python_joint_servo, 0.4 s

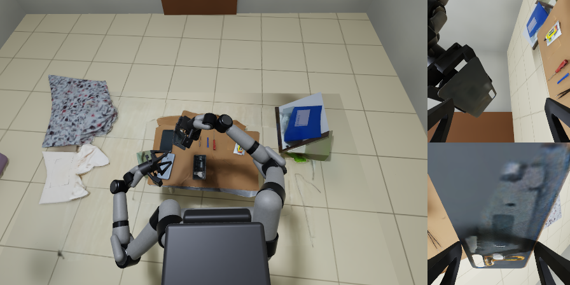R joints -44 14 -38 -104 -29 -19 -77, 453 163 307, 9 62 -78, 21 76 62, 72. L joints 36 52 48 -126 4 -65 -39, 337 228 276, 50 -86 -9, -13 3 -99, 89. Camera -118 -5 1226, 49 2 -87, -1 -100 -2
right.servo_j([-0.773, 0.252, -0.666, -1.824, -0.512, -0.327, -1.340])
right.gripper.move(0.072)
left.servo_j([0.636, 0.899, 0.836, -2.202, 0.065, -1.131, -0.684])
left.gripper.move(0.089)

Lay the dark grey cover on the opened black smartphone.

right.servo_j([-0.783, 0.251, -0.666, -1.832, -0.512, -0.326, -1.334])
right.gripper.move(0.067)
left.servo_j([0.585, 0.796, 0.597, -2.170, 0.120, -1.075, -0.549])
